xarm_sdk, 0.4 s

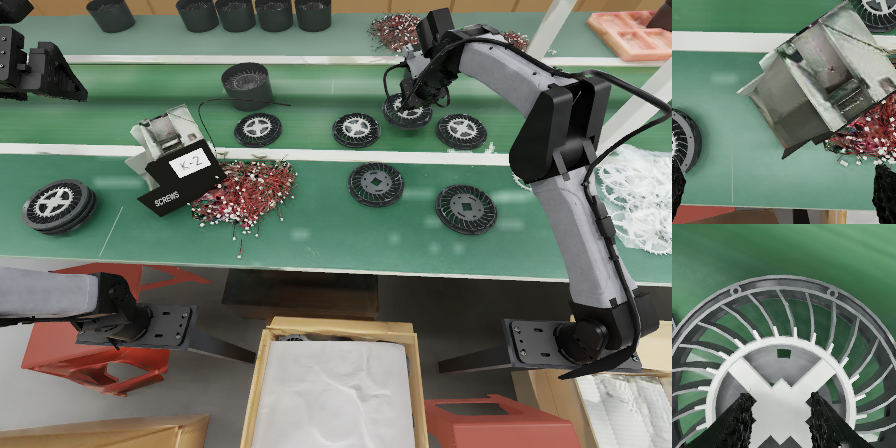R 580 -152 59, 47 20 -86, 39 -92 0, 31. L 269 448 308, 46 2 -89, 1 -100 -2, 94. Camera -85 0 557, 50 5 -86, 5 -100 -3
right.set_servo_cartesian([580.2, -151.8, 59.3, 180.0, -30.6, 23.0])
right.set_gripper_position(281)
left.set_servo_cartesian([269.4, 448.1, 308.4, -178.8, -27.6, -0.1])
left.set_gripper_position(850)

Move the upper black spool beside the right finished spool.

right.set_servo_cartesian([582.4, -155.7, 48.7, 179.9, -29.9, 23.0])
right.set_gripper_position(0)
left.set_servo_cartesian([269.4, 448.1, 308.5, -178.8, -27.6, -0.1])
